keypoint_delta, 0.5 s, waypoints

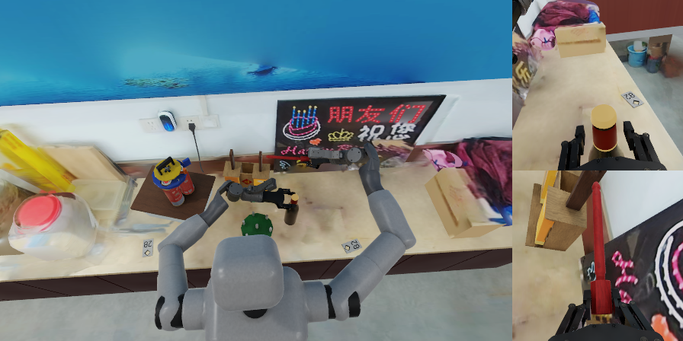R 208 973 703, -68 61 41, 7 -50 86, 24. L 141 1024 521, 98 21 -3, -3 0 -100, 51. Camera 1249, -2 83 55, 100 2 0

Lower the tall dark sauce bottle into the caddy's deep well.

R500500500502488521498512479 L503500500502500540499500461
